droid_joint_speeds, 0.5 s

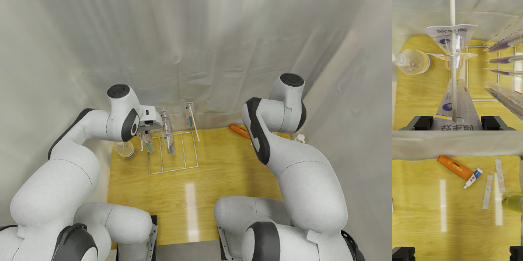R joints -7 -36 -11 -152 -8 116 31, 329 -348 347, -2 0 -100, 3 -100 0, 78. L joints -12 -32 3 -156 1 125 28, 354 173 311, 1 -1 -100, 11 -99 1, 41. Camera -91 -42 1126, 48 -2 -88, -5 -100 -1

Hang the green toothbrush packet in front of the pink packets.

[0.00, 0.00, 0.00, 0.00, 0.00, 0.00, 0.00, 0.00, 0.00, 0.07, 0.01, 0.07, 0.00, 0.00, 0.01, 0.53]
